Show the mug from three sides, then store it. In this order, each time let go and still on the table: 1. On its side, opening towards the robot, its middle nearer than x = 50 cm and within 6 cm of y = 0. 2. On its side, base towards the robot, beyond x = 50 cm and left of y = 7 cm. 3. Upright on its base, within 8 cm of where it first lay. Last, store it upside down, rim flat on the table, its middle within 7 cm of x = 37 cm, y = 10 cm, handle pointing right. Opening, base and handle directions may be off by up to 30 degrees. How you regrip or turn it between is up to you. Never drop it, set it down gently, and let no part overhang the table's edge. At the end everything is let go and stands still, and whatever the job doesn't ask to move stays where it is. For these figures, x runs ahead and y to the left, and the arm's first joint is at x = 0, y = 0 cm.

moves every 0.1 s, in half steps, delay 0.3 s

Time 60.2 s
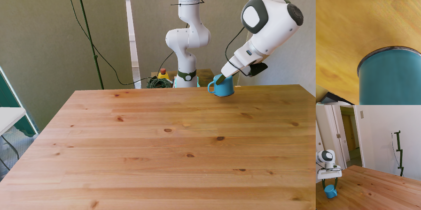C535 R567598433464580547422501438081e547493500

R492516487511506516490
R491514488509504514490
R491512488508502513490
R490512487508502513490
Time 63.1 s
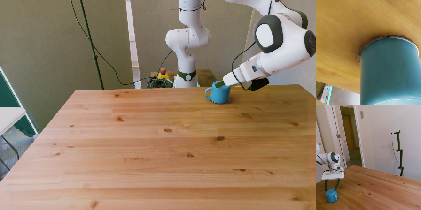C535 R567598431457566562417499444084e547501481

R512456491502500494500
R510478497503500492500
R506492502503498492500
R505500504505498494500
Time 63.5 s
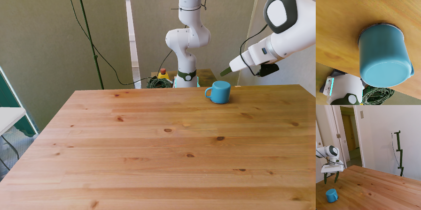C535 R569584427457567561417497445084e547501482

R505500504505498494500
R505500504505498494500
R505502504502500494500
R505502504
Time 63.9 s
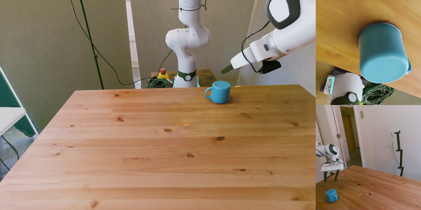C535 R569582426457567561417497445084e547501483

R503502502
hold
hold
hold
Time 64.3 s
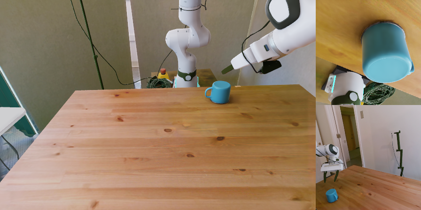C535 R570582427458567561417499444084e547501483

hold
hold
hold
hold
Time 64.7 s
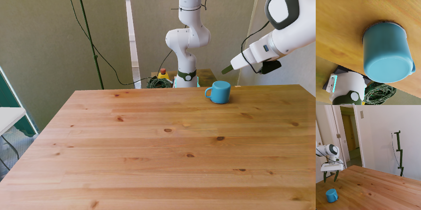C535 R570582427459567562417500444084e547501482

hold
hold
hold
hold
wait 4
